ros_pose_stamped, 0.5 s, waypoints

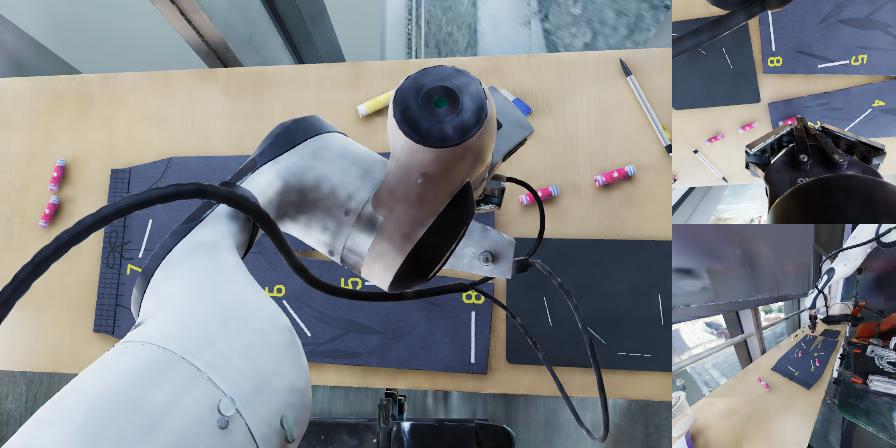R 618 -186 68, -1 -1 -100, 9 100 -1, 1. Camera 454 -191 850, 17 18 -97, 5 -98 -17
pose: {position: {x: 0.6176, y: -0.1859, z: 0.0677}, orientation: {x: -0.043, y: -0.999, z: 0.005, w: 0.003}}
gripper: {position: 0.0009}

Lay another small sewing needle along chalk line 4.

pose: {position: {x: 0.6415, y: -0.0597, z: 0.0432}, orientation: {x: -0.374, y: -0.927, z: 0.002, w: 0.000}}
gripper: {position: 0.0002}
